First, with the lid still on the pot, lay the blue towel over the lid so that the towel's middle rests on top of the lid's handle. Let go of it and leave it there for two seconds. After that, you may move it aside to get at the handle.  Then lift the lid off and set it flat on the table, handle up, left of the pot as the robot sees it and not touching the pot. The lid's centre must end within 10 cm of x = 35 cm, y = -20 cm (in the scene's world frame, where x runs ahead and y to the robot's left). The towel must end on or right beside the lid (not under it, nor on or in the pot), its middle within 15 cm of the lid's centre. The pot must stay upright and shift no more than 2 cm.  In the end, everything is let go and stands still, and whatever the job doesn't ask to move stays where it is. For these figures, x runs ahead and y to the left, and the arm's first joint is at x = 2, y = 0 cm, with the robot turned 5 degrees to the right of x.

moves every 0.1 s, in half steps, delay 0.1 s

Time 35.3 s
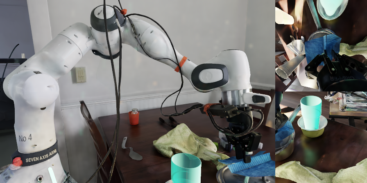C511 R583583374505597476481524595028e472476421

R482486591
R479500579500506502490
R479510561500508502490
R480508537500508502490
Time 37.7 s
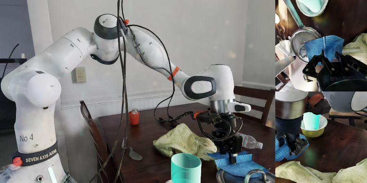C511 R581595389504597475483525595048e472481427

R494488503
R494492503
R492494503
R490500501
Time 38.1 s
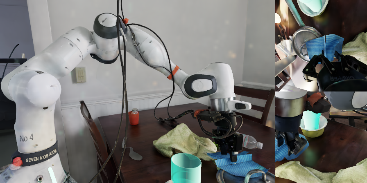C511 R581593389505597475483525595048e472481426

R490502501
R490504501
R492504501
R496502500
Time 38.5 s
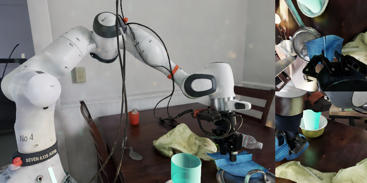C511 R580593389504597476483525595048e471480426

hold
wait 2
R499476506
R497456510
R499428508502500502500
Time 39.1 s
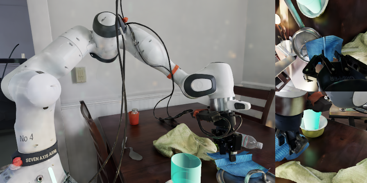C511 R580592390504597476483524595048e471478426

R498406502504500502500
R504422469510502503500
R509446441516502502500
R512472432517500504500
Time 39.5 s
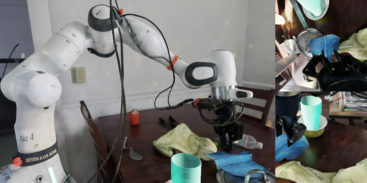C511 R580582389504598479483521596048e469474423

R517488420519500504500
R523496423521498504500
R525500441520498502500
R529498440522498501500e539508435
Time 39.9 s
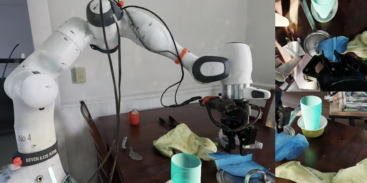C511 R581579375501599486484514598048e472471415

R531498440522498501500
R530498450520498502500
R528512461518498500495
R525526473514496500495
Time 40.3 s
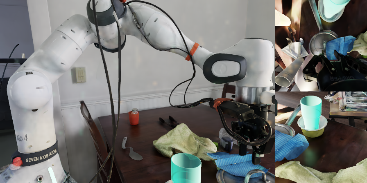C511 R583578364500600495485505599048e477471406

R521530490510496501500
R518540500506496501500
R519544504
R519550504
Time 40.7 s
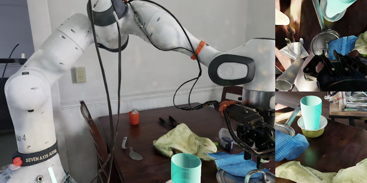C511 R583580361499600500484500599043e479472402

R518548500
R520546496
R521544493
R523542493
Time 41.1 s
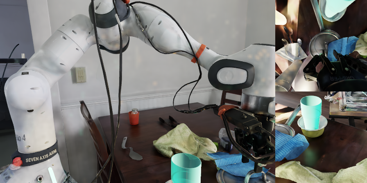C511 R583583362498600501484499599043e480473402

R525542493
R525542493
R525538491
R525532491
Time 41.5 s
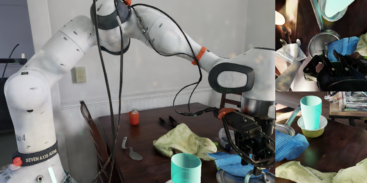C511 R583585363498600501484499599043e481474402

R525528491
R525526491
R523526491497498494460
R523526491498498496460
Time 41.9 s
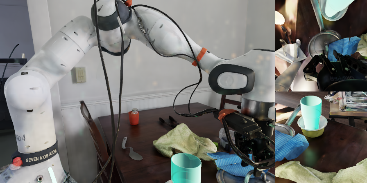C511 R583586362498600501484499599042e481475402

R519524492498498496460
R513518492498500498469
R507510495498500498479
R502500498500500500487
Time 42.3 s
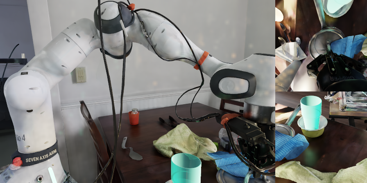C511 R586589362500600500483500599013e483477402

R498498498500500500487
R498498498500500500487
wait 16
R498498502
R498498502
R498476504
R498454504
R490434519500492500490
R481420541500484502490
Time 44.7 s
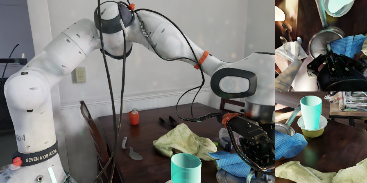C511 R586586360501600499483501599013e482476403

R463430567502472504490
R450450586502462504490
R449468576504468504490
R445482577502464504490
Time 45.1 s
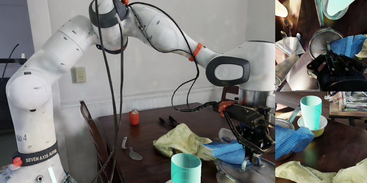C511 R583579370500600499468501595013e477471406

R446486575502462500490
R455486562500466498490
R452486568502464498490
R446486575502460498490
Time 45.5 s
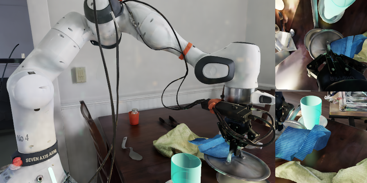C511 R578580378499600499454500589013e472467409

R453484566502464498490
R446484569504462498490e448442482
R440486571504458498490e445440476
R447484561504464498490
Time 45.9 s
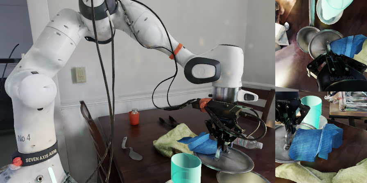C511 R570581388498600498437501577013e467462411

R439482562504464498490
R431482562504460498490
R438484556504464498490
R430486556506462497490
